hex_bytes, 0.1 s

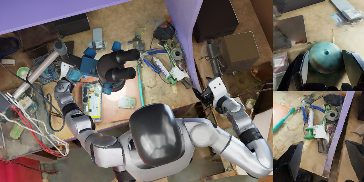R 229 1149 342, -50 54 68, 81 1 58, 59. L -237 1279 470, 24 48 85, 97 -2 -26, 46. Camera 1288, 0 96 27, 100 0 0

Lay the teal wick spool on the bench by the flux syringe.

8008008008008008004167ED7BE7808518587D0FC9
